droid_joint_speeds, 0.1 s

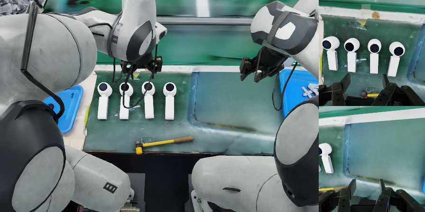R joints 0 -22 -22 -147 1 123 -21, 378 -313 231, 0 17 -98, 1 -98 -17, 53. L joints -21 -20 2 -149 4 129 -27, 390 81 221, 2 4 -100, 10 -99 -4, 71. Camera -99 -5 907, 47 3 -88, 2 -100 -2

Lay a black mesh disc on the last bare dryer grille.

[0.00, 0.00, 0.00, 0.00, 0.00, 0.00, 0.00, 0.39, 0.05, 0.02, -0.05, 0.01, -0.05, -0.02, 0.00, 0.20]
